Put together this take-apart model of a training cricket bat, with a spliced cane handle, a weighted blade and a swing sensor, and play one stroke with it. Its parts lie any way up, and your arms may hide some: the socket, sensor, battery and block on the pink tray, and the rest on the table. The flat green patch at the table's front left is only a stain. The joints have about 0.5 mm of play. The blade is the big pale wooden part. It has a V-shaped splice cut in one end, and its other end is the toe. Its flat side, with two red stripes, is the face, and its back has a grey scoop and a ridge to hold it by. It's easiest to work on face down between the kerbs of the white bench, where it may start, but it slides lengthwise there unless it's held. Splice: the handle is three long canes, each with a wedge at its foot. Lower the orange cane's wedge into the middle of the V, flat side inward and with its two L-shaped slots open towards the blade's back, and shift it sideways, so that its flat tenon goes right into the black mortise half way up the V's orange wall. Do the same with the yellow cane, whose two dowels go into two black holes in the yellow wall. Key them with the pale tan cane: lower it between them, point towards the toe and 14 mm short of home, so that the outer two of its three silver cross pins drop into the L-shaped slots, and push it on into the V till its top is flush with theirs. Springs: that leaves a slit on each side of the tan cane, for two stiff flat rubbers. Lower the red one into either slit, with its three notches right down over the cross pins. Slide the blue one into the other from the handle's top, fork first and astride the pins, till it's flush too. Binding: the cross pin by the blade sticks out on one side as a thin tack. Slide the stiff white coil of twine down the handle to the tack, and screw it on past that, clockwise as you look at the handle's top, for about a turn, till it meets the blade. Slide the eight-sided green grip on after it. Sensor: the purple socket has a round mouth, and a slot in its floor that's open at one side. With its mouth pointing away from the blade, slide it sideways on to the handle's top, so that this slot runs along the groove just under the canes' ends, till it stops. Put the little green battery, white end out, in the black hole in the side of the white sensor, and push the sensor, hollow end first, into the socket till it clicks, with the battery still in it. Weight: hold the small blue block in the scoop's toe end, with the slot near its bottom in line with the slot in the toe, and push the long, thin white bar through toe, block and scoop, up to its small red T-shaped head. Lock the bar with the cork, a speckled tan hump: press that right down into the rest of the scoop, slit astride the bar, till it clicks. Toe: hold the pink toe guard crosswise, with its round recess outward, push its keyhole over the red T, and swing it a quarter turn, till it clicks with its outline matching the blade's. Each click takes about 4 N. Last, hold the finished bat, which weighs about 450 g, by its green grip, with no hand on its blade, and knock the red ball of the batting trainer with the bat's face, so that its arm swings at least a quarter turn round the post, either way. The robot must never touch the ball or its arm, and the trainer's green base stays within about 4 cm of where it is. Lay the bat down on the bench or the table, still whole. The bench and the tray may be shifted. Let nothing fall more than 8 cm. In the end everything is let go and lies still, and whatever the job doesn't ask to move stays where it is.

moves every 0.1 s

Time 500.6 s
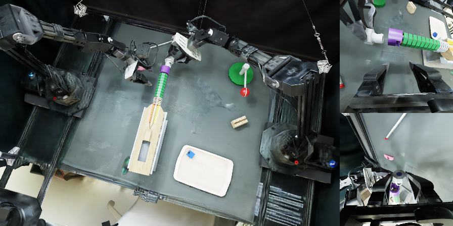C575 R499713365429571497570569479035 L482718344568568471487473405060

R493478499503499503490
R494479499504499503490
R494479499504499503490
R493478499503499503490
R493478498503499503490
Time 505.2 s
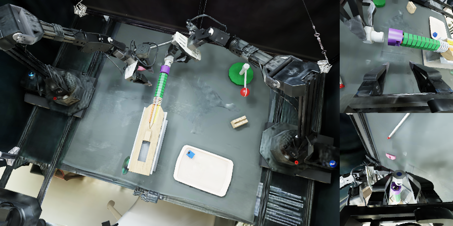C575 R498711365428570497569570481035 L482718344568568471487473405060

R493477499503499504490
R493477498503499504490
R493477499503499504490
R493477499504499503490
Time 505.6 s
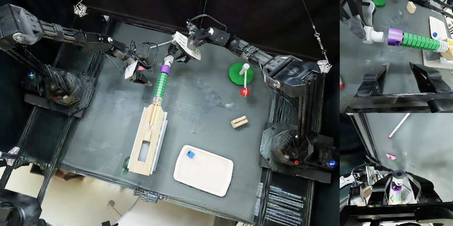C575 R498711365428569497568570481035 L482718344568568471487473405060

R494478499503499503490
R494481500503499503490
R496487501502499503490
R496489502502499503490
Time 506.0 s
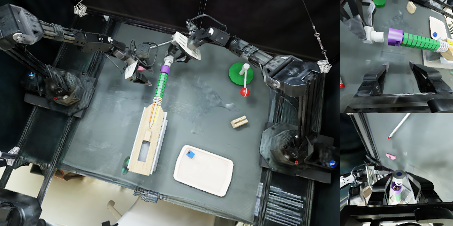C575 R498711365428569497568571481035 L482718344568568471487473405060

R496489501502499502490
R496489500
R496489501
R496489501
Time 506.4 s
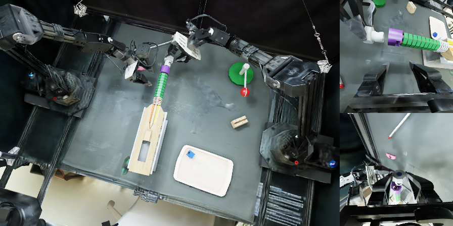C575 R498711365428569497569570482035 L482718344568568471487473405060

R496488501
R496488501
R496489501
R496489501
R496489501
R496489501
R497491502
R498492501
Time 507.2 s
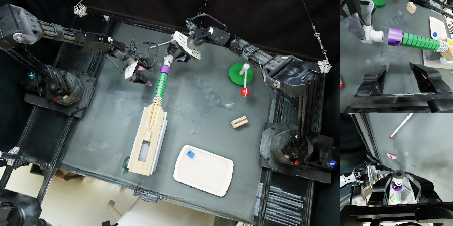C575 R497710365427569497568571482035 L482718344568568471487473405060

R499494500
R499495500
R499495500
R499495500
R499495500
R499495500
R499495500
R499495500
R499495500
R499496500
R499495500
R499496499
R499496500
R499495500
R499495498
R499494497500500501490
R498493495
R498495494
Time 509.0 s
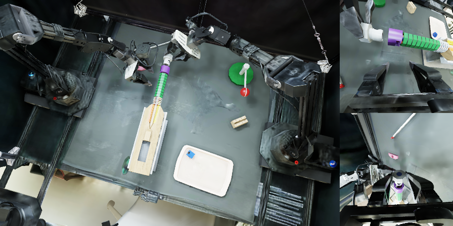C575 R497708365427568498567572483035 L482718344568568471487473405060

R499496493500499501490
R499498491
R499499493
R500500494
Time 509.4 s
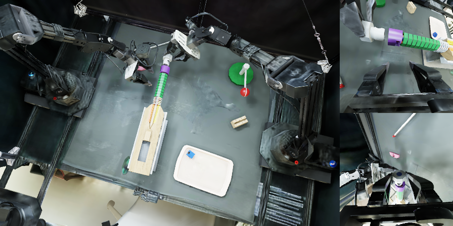C575 R496707364426567497566573483035 L482718344568568471487473405060

R500501495
R500501495
R501502496
R501502496
R501502496
R500500497
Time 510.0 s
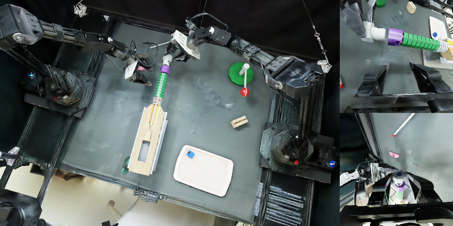C575 R497707364426567497567573483035 L482718344568568471487473405060

R500500497
R500500497
R500500497
R500500497
R500500497
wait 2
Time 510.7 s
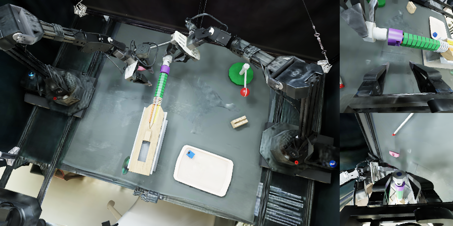C575 R496707363426567497567573483035 L482718344568568471487473405060

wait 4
R500502500
R500503499
R500502499
R500502500
R500502499
